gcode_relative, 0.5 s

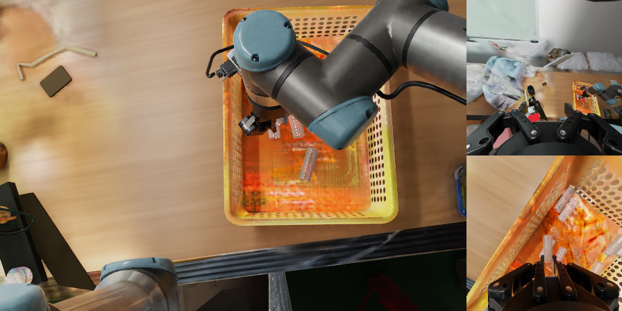R 413 132 58, -11 2 -99, 48 -88 -7, 21. L 258 619 707, 47 -4 -88, 0 -100 4, 88. Camera 220 114 906, 17 12 -98, -14 -98 -15

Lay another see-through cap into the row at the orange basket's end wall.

T1 G91 G1 X44.9 Y-3.1 Z1.1 A-0.9 B-3.7 C-20.4 S0.0
